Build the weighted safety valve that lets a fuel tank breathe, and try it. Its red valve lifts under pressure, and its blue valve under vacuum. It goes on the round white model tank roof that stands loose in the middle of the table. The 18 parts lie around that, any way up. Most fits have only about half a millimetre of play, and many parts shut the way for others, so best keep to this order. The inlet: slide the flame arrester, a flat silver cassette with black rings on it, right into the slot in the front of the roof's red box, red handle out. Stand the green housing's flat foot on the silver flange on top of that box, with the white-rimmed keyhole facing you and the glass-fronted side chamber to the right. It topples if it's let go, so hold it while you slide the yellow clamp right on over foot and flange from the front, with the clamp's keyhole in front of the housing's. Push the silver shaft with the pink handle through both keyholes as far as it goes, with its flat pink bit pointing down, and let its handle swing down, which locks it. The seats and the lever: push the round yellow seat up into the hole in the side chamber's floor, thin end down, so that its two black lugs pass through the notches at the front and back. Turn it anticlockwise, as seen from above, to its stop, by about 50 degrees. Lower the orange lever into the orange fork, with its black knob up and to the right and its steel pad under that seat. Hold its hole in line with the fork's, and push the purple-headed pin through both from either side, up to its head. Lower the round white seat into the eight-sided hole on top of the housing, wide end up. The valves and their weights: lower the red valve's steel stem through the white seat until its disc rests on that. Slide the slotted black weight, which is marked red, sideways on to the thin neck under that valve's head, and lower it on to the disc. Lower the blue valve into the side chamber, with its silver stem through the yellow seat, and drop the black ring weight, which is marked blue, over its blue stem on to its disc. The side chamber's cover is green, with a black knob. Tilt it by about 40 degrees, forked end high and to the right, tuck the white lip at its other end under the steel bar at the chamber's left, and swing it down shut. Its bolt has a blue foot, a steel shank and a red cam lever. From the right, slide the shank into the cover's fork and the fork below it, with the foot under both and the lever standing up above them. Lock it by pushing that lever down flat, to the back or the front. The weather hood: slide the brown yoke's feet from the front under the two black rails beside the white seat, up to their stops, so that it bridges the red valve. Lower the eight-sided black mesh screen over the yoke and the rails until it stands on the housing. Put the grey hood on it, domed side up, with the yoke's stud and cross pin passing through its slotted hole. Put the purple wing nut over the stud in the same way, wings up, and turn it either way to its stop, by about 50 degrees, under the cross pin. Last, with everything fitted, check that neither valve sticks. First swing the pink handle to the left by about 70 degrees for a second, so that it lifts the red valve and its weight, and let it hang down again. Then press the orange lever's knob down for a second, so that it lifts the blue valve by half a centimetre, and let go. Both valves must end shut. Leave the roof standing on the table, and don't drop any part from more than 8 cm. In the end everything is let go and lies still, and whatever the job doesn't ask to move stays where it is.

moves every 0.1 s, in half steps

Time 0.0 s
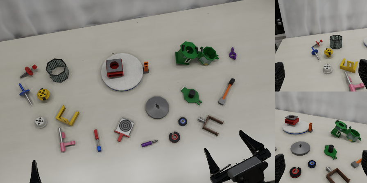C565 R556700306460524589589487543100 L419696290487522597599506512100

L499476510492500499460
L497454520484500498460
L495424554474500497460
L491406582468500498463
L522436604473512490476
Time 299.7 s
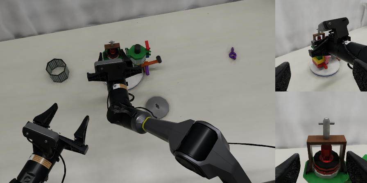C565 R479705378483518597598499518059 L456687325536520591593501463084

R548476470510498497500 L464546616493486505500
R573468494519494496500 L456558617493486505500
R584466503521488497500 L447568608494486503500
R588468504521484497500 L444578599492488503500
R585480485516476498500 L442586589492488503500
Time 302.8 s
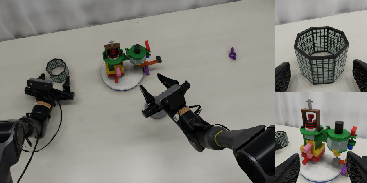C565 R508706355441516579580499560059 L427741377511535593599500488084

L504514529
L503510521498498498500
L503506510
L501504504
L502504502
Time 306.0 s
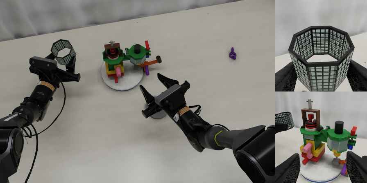C565 R508706355441516579580499560059 L439718386525527593597495475066

L587360516519530492490
L586358507519530496490
L589358498516532498490
L592362490514532500490
L604380476505534507490
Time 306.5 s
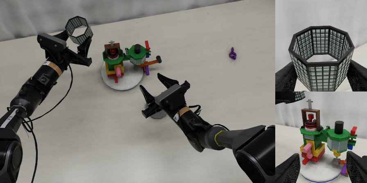C565 R508706355441516579580499560059 L457691388544517588590495456066

L613398467496536512490
L612460463481530520490
L604516463470522526490
L566564475477512523490
L532586488486506514490
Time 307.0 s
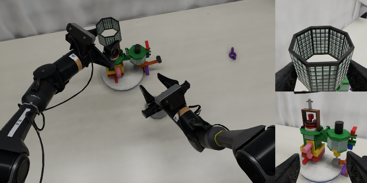C565 R508706355441516579580499560059 L478688381557533575580498440066

L508590499497502508490
L495594505
L497578504
L500560502
L502536500
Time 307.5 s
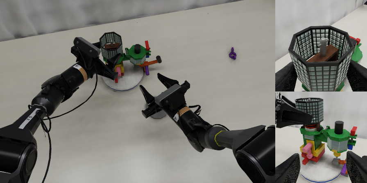C565 R508706355441516579580499560059 L477705381555537575581499441066

L502522500
L502510500
L502504500
hold
hold
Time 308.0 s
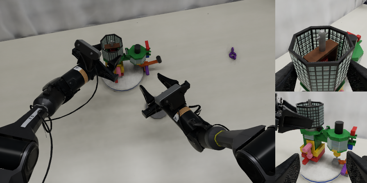C565 R508706355441516579580499560059 L478707381555536575580500441066

hold
hold
hold
hold
hold
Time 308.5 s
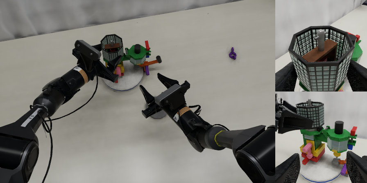C565 R508706355441516579580499560059 L478707381556536575580500440066

hold
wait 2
L496500499501500492490
L490498499502500484490
L492502499502500488490
L494502501501500494490
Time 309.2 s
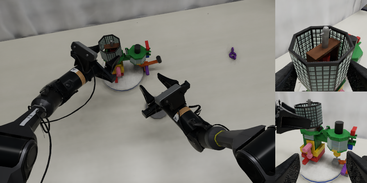C565 R508706355441516579580499560059 L477707381558532575580495440066

L500504500
L500506500
L500504500
hold
hold
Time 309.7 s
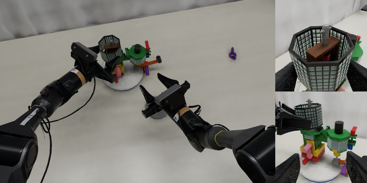C565 R508706355441516579580499560059 L477708381558532575580495440066

hold
L506498501
L512496502502502498490
L510502499
L508506497500500500490
L506506499
L506508499
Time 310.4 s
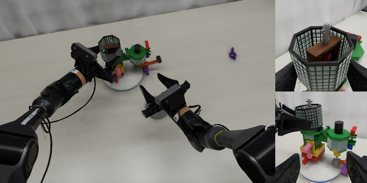C565 R508706355441516579580499560060 L477708381558531575580495441066

L506504501
L506502503
L508502501
L510500501
L512500502
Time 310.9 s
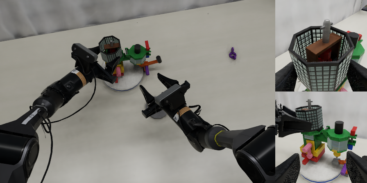C565 R508706355441516579580499560060 L477709381558531575580495441066

L512498502
L512494502499500504490
L512492502501500508490
L512494502499500510490
L510496501499502510490
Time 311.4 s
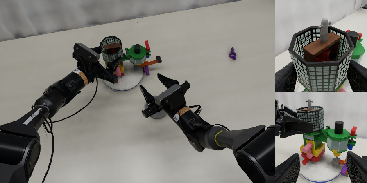C565 R508706355441516579580499560060 L478710382557533575581496441066

L508496501501502510490
L506496499501500508490
L502500500499500506490
L498504500
L494506501
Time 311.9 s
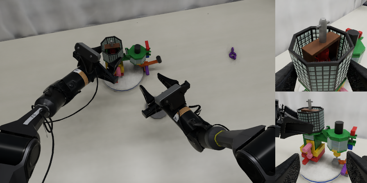C565 R508706355441516579580499560060 L478710382557534575580498440066

L496506501
L498506500
L500506498
L500506498
L498506500
L500506500
L500506500
L498504500
L498504500
L500504500
